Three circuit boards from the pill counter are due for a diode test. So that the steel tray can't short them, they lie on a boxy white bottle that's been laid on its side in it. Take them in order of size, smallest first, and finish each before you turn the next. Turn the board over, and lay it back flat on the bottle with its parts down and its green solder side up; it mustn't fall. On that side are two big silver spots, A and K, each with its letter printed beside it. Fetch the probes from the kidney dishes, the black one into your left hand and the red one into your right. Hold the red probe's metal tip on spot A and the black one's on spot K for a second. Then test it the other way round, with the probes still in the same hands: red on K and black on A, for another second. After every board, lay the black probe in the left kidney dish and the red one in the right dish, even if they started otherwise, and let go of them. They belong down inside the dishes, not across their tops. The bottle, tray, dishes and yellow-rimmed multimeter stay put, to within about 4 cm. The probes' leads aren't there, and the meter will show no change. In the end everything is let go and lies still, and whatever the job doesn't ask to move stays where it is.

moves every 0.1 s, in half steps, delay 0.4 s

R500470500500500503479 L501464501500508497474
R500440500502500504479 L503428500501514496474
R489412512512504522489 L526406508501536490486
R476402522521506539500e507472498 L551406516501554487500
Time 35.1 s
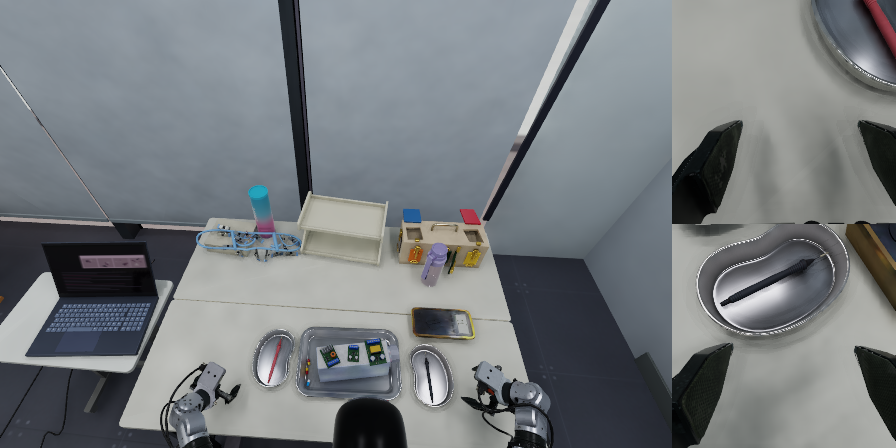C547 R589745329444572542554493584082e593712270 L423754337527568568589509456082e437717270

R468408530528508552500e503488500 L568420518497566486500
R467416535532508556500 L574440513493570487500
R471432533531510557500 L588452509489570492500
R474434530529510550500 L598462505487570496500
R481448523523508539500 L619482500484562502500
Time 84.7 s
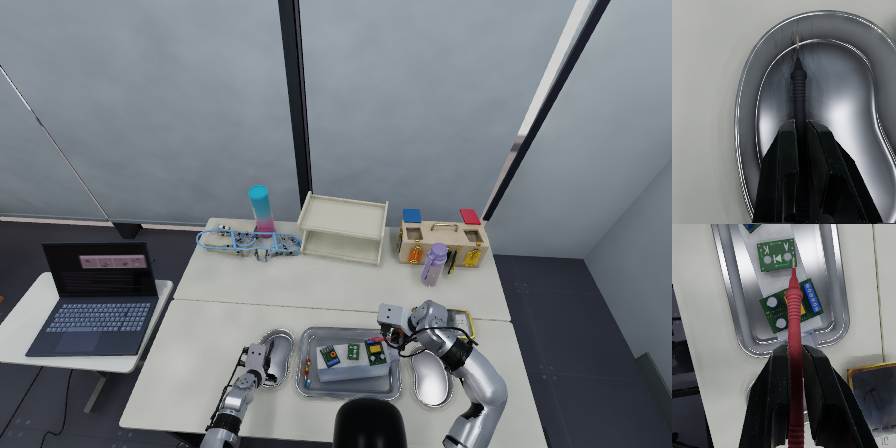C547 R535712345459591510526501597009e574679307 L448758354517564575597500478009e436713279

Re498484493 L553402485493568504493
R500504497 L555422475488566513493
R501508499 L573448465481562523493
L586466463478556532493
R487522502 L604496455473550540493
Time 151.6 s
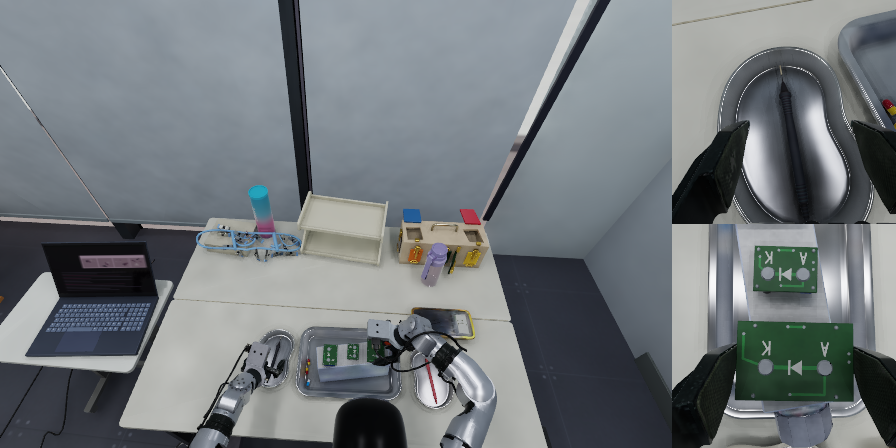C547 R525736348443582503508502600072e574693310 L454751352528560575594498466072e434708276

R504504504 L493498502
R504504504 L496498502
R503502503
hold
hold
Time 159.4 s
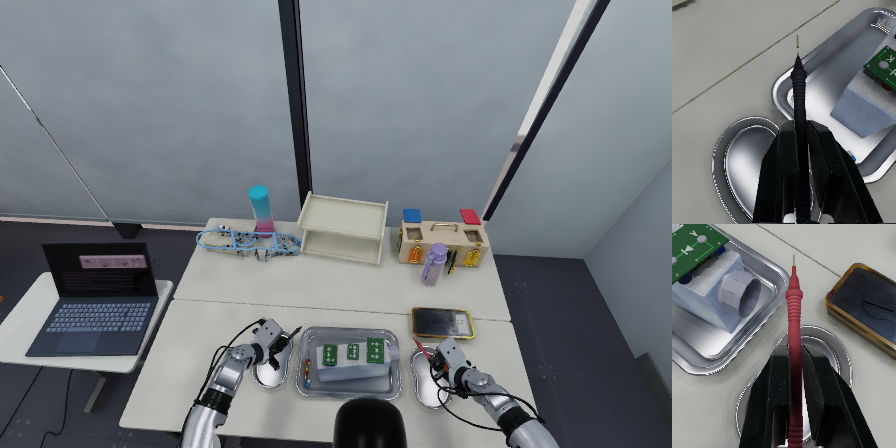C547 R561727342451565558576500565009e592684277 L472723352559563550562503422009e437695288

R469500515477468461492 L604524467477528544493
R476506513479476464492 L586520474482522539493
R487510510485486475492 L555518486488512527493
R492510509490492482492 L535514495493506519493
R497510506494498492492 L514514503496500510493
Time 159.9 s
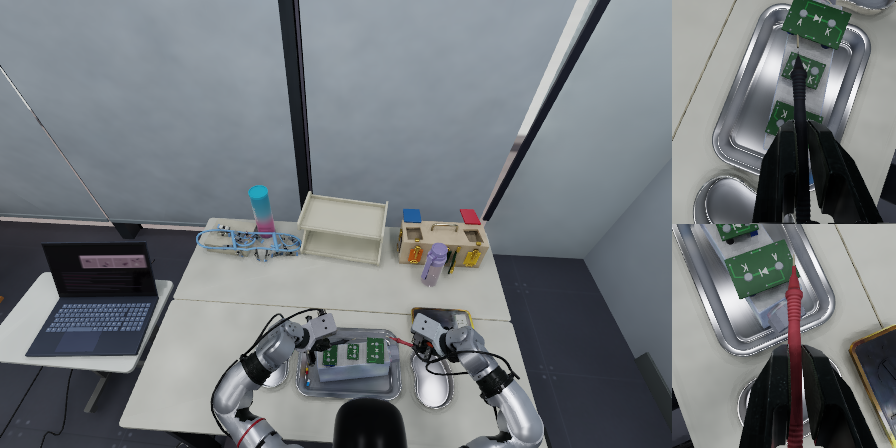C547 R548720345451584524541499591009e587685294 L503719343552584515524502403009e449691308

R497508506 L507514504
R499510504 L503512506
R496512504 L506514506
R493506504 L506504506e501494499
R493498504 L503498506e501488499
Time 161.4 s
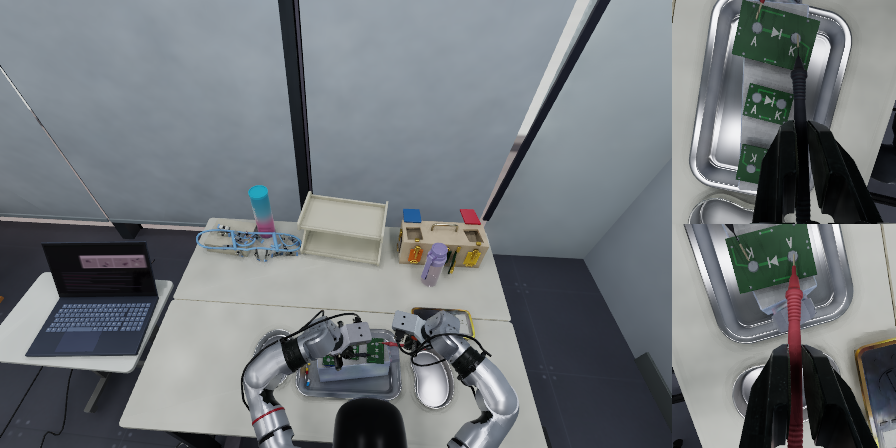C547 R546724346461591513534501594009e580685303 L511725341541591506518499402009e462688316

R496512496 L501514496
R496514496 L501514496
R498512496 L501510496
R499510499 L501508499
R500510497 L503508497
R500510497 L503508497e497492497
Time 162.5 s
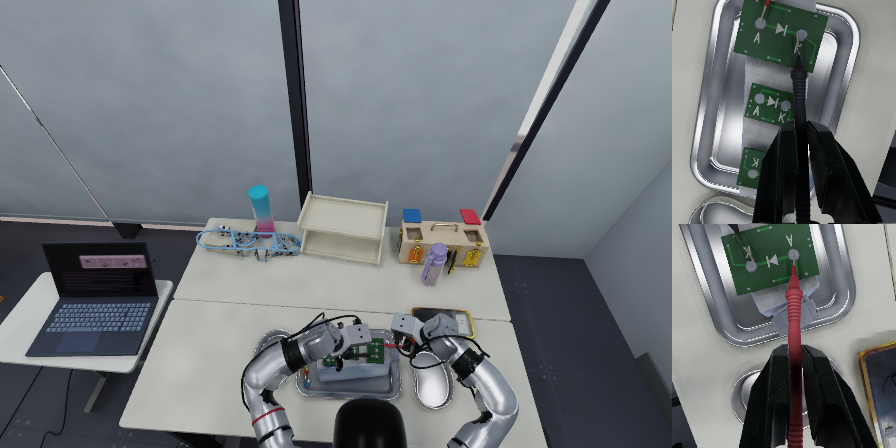C547 R545727346461591514534501594009e581686303 L512728341541591507517500402009e461689316

R501506496 L496506499
R501506496 L496506499
R503506497 L496506499
R503506497 L496506499e497490497
R503506497 L496506499e497488497
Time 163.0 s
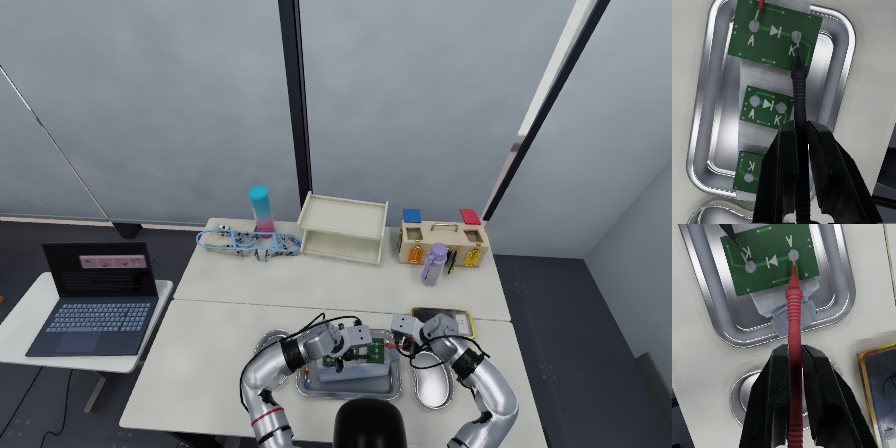C547 R545727347460591514534500594009e581687303 L512728341541591507517499402009e461688316

R503506497 L499506499
R503506497 L500504497
R501504499
hold
hold
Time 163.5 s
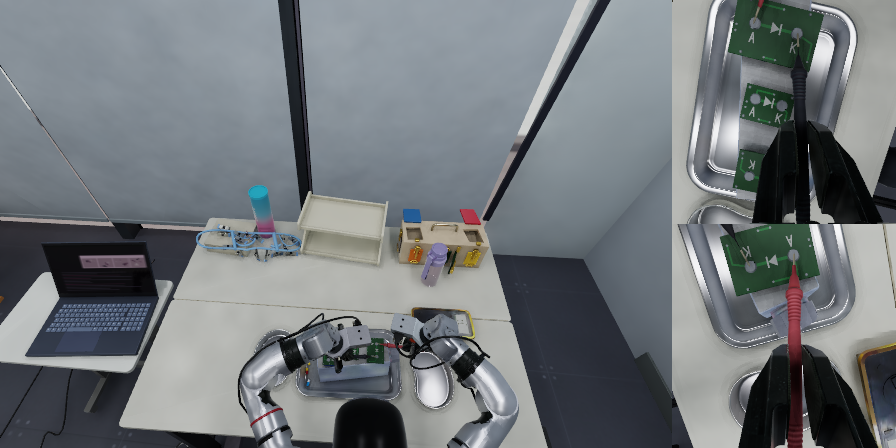C547 R545728346460591514534500594009e581687303 L511728341541591507517500402009e460687315

hold
hold
hold
hold
R500490500 L501488501
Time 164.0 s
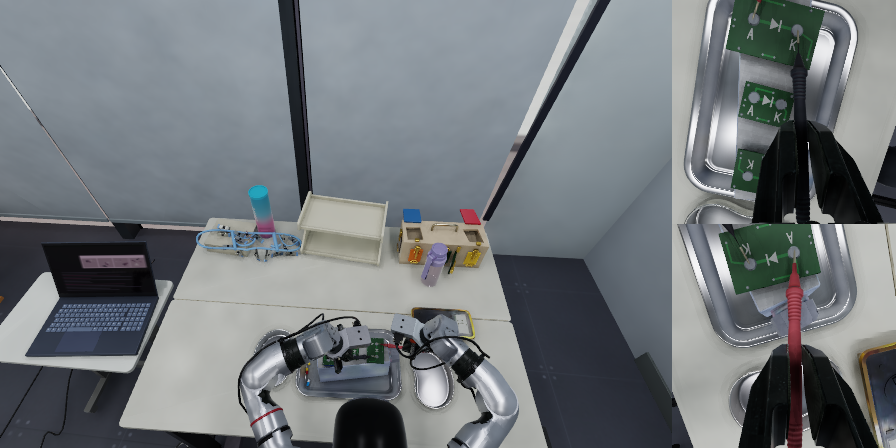C547 R545728346461591514534500594009e581687303 L511729341541591507518499402009e460687315

R500480500 L501478501
R507476484 L493474513
R514472471 L486474523
R508476460506498503492 L488484541
R493482455506496503492 L495490548
R480488469504496501492 L509496542
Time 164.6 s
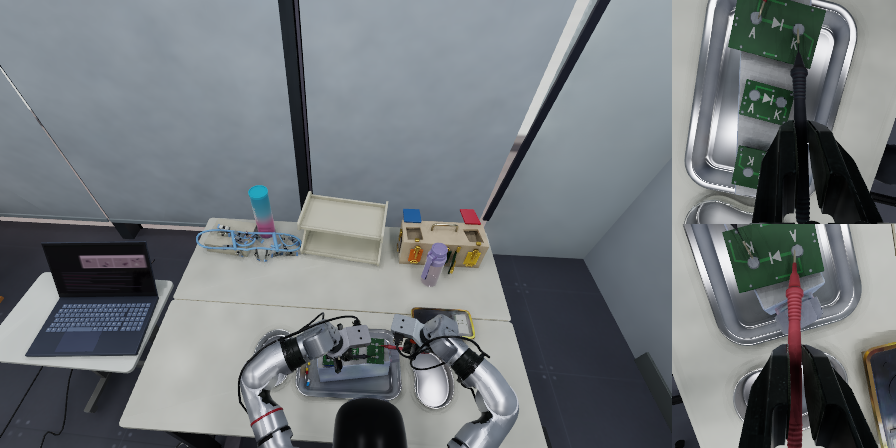C547 R546727345462592512535502594009e582686302 L511727341540591505518498402009e461686315

R473488485 L518498534
R480492498 L515500519
R489494503506498503492 L507500513
R494496506506498503492 L503500506
R496498507506498503492 L503502506
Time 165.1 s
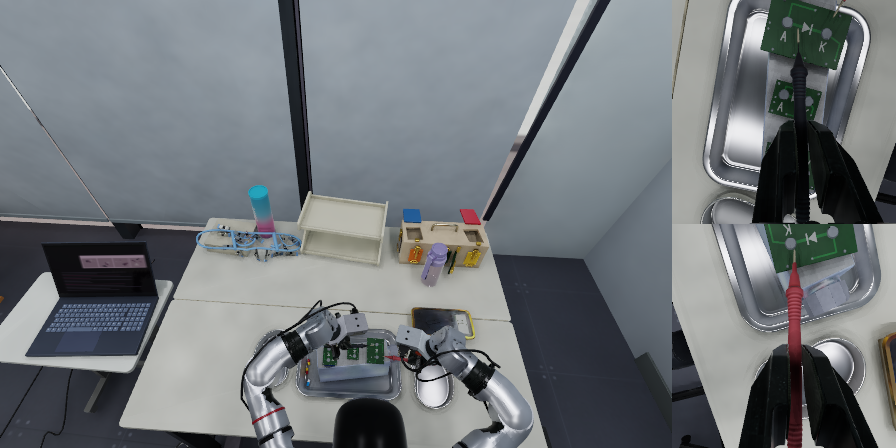C547 R546726336462592511534503594009e585685297 L511726348540591505518497402009e463684316

R496496507506498503492 L504502504
R494496506506498503492 L504502504
R494494506 L503498503
R494492506 L503496503
R497492506 L504494501
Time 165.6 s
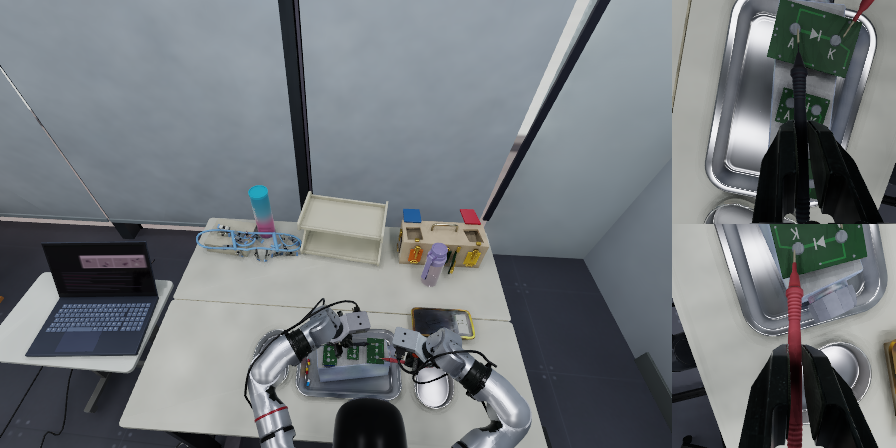C547 R545727336462592511534503594009e585686298 L511727349540591505518497402009e465684317

R496492504 L503494503
R494490506 L503494503
R497492506 L503494503
R499494504 L503494503
R500494503 L503496503
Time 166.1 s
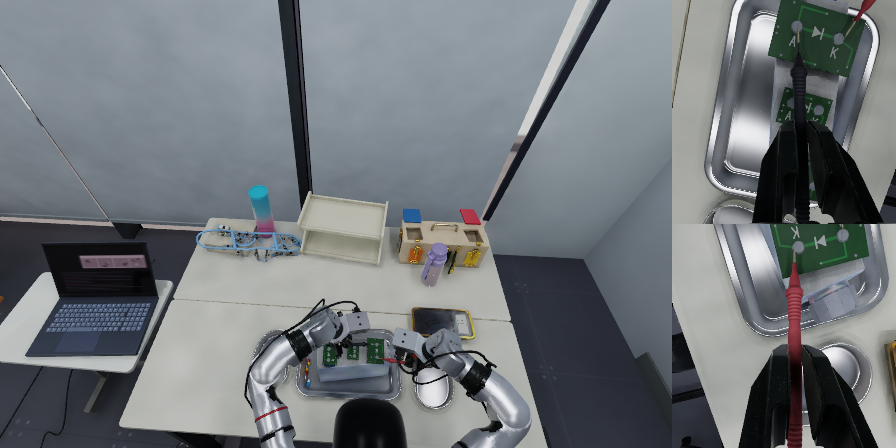C547 R545727336461591512534502594009e585686298 L511728349540591505519498402009e465685317

R500496503
hold
hold
hold
R501504501 L501502499
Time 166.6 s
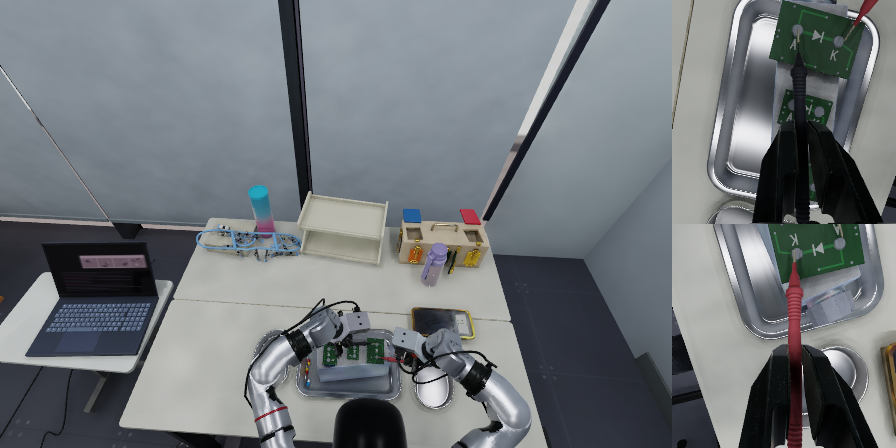C547 R545726337460591513533501594009e585686298 L512727350541591506518499402009e465685317

R501508501 L501506496
R503510500 L501510496
R501512499 L500510497
R501510499 L499508499
R501510499 L499508499
R500508497 L500508497
R500508497 L500506497
R500506497 L500504497
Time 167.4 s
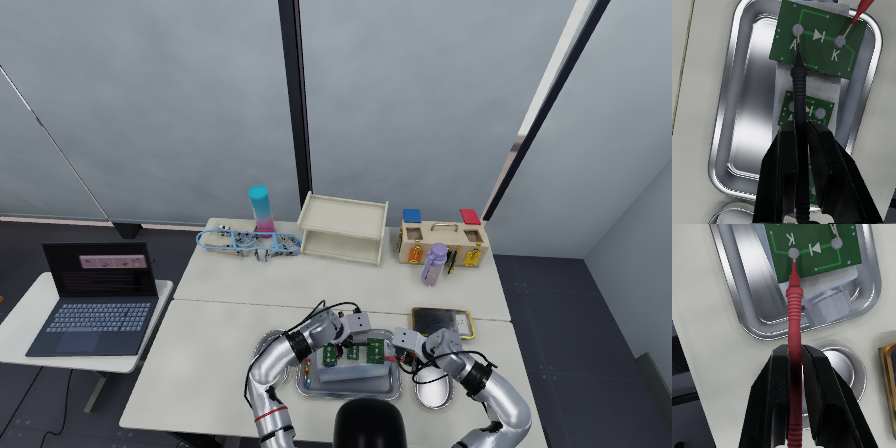C547 R545727337460591514534500594009e585686298 L512728350541591507518500402009e464686317

R501506496 L499506499
R501506496 L499506499
R501506496 L497506497
R501506496 L497506497
R501506496 L497506497
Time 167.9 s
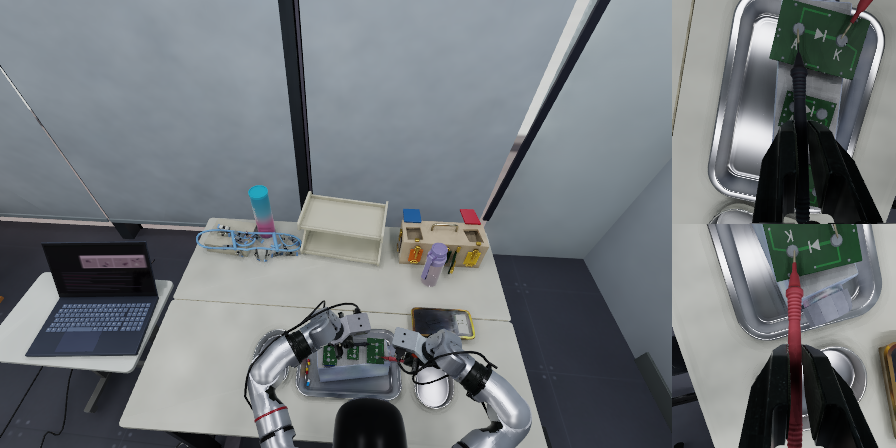C547 R545728337460591514533500594009e585687298 L512729350541591508518500402009e464686317

R501506499 L496506499
R501506499 L496506499
R501504499 L496504499
R500504497 L499504499
R500504497
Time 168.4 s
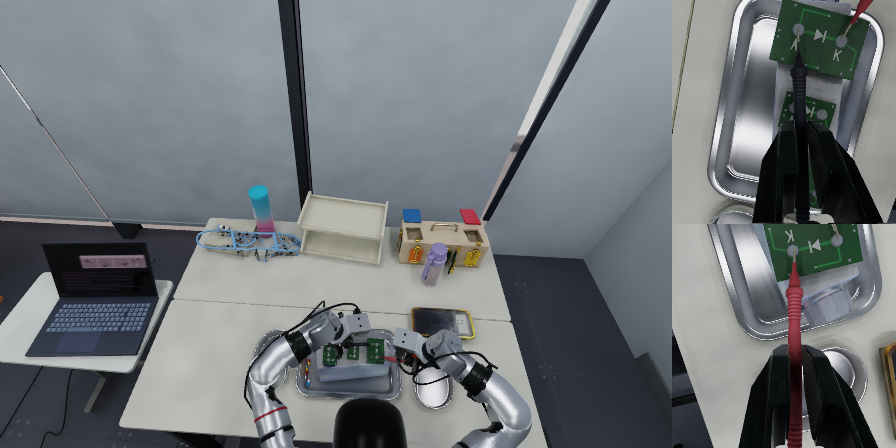C547 R545728337460591514533500594009e585687298 L512729350541591507518500402009e464686317

R501504499
hold
hold
hold
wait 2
R509478503503506506492 L480480500503496494493
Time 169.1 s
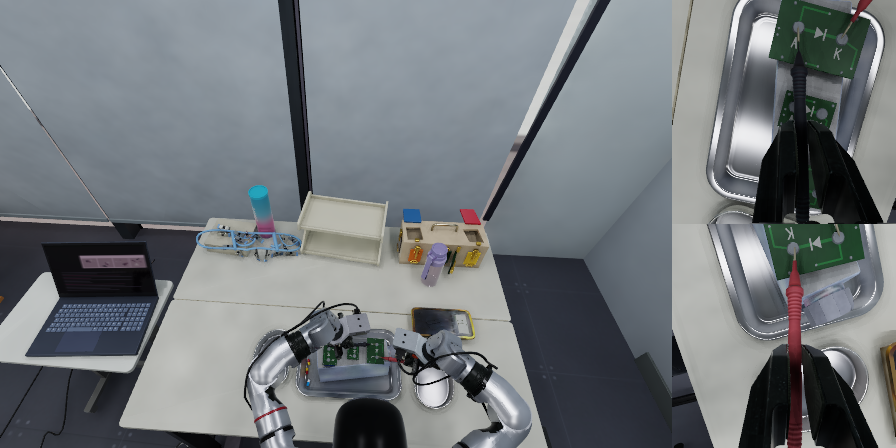C547 R545729337460591514534500594009e586687296 L512730350541591507518500402009e461687315

R517458505506512511492 L460458501504490490493
R540458513516526527492 L417460503511478474493
R554468524529538539492 L391468504518470461493
R557480527535546542492 L373474506525466457493
R546476530539546543492 L384468505529468456493
R536488526536552535492 L391478515532460461493
R533500523535556528492 L394488521532450464493
R521518512527560518492 L416504524528440474493
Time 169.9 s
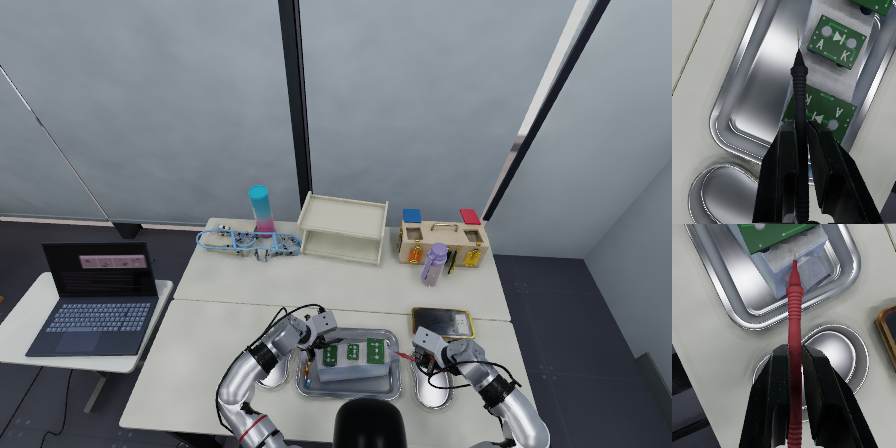C547 R557728338452582531556502583009e591686286 L487729349551584521542497409009e446688303

R520536505520566514492 L427516530525432482493
R518546498514568508492 L443532528521430490493
R521552495511566505492 L445542522515428493493
R518554498503556500492 L455544518507436498493
R511558500494546500492 L464548515499446501493
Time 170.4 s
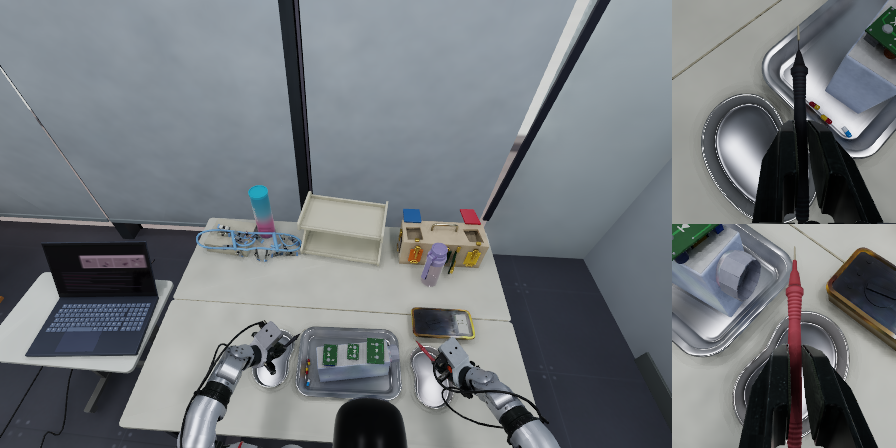C547 R566734339462567565586500550009e593684274 L462734351549568554576498435009e435688285

R511556503490532499492 L478552512490462504493
R513554501489524497492 L485556507483472506493
R514546503494514494492 L486550506489482506493e500544514
R511542503498508496492 L486542506496490504493e500542506
R510532504e500534500 L488520516506496503493
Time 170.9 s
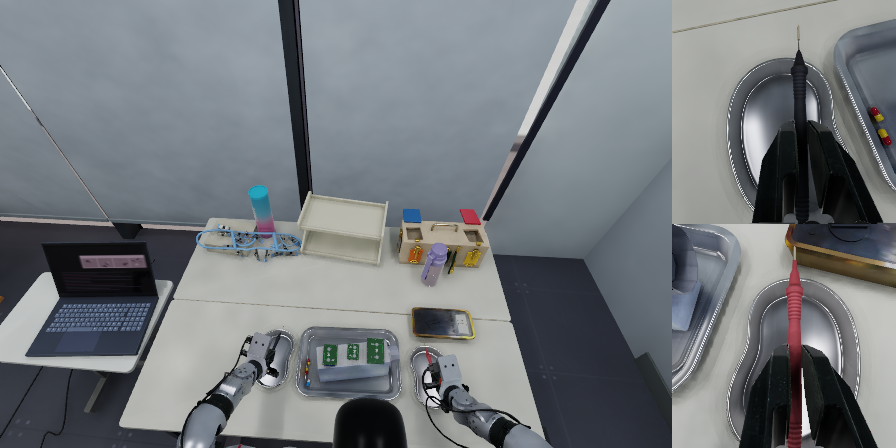C547 R567749338488568573599502514009e594690276 L455748353522568570596498472009e435691284

R507522510506502497492e500530497 L491506524511498503493
R506510514508500497492 L490510516509498503493
R505504518508498497492 L492510511509498503493
R506502511507500498492 L490502510506498503493
R504498507 L492496509
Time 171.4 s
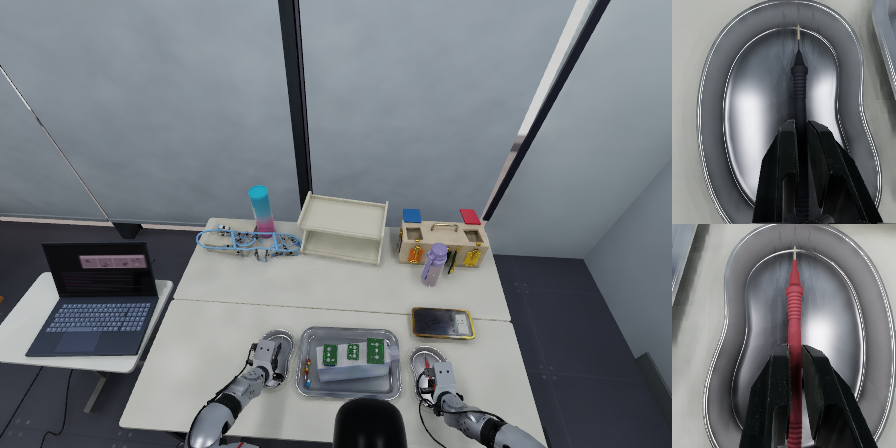C547 R568761336494573569600502507009e594698279 L454760352515575564598498479009e435700287

R503496503 L493496504
R503496503 L494496503
R503496503 L494496503
R503496503 L494496503
R503496503 L494496503
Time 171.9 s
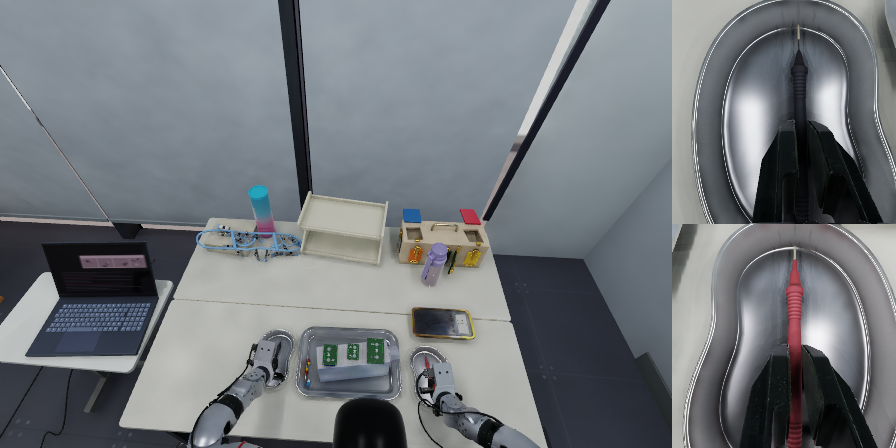C547 R569762338494570571600501507009e594701278 L454762353515573566598498480009e436702287

R501496501 L496496502
R501496501 L497496503
L497496503
L499496501
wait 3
R499500501500500500537 L500498503501500499538
R500500503500500500537 L501498501501500499538
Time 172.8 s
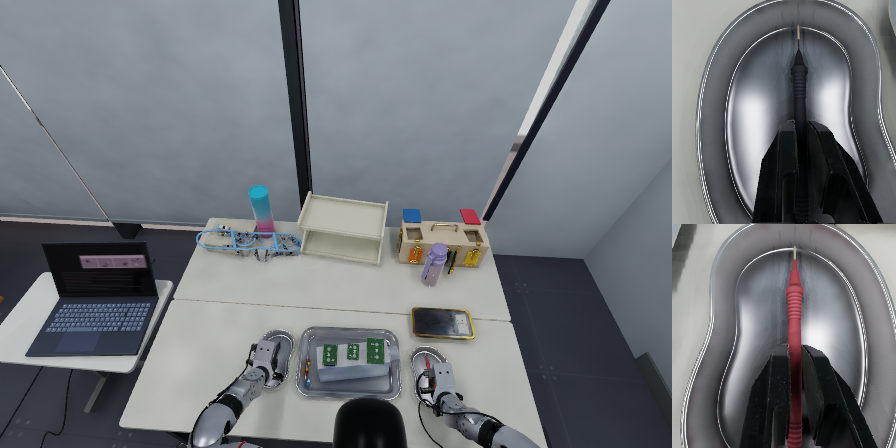C547 R569762338495570571600500507009e594701278 L453762353514573566598499480009e436702287

R499500501500500500526 L501500501501500499527
R499500501500500500507 L500500500500500500508
hold
hold
hold
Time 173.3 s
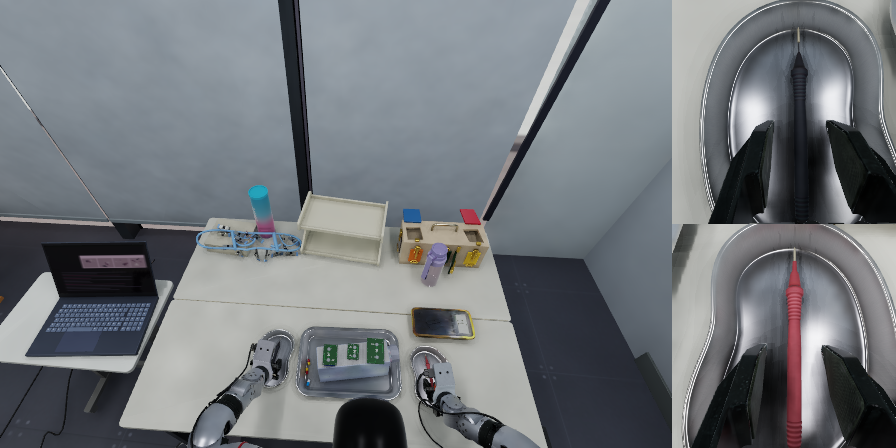C547 R569762338495570571600500507043e594700278 L453761353514573567598499481044e435701287

R500464500503496500500 L500462500504504498500
R500426500504494501500 L501424499507508498500
R494412494517476505500 L508410497521526492500
R484420490527460512500 L520420494532542484500
R487438493529460511500 L515438495534540485500
R487450499526466508500 L513448501532534489500
R491476497514480505500 L506470503520518494500
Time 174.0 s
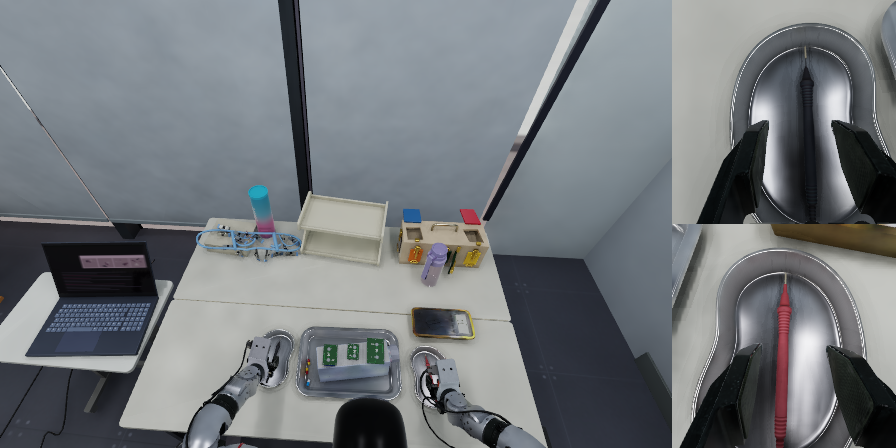C547 R570751338492567574599499512044e594694276 L451751353517569570597500476045e435696285

R500492497507492501500 L499488501508508497500
hold
R506504497 L496502499
R506504497
R504506496 L497502500
